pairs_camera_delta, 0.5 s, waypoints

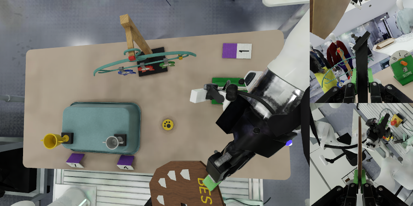R 106 144 364, -38 77 51, 75 -7 66, 7. L 46 245 590, 14 -97 -21, 97 9 22, 21. Camera 860, -19 -6 -98

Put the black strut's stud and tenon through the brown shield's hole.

R: position x=-26 y=-9 z=+46 rotation rx=-8.1 ry=-9.5 rz=+6.0 grip=-7 | L: position x=-3 y=+0 z=-10 rotation rx=+0.0 ry=+0.0 rz=+0.2 grip=-21
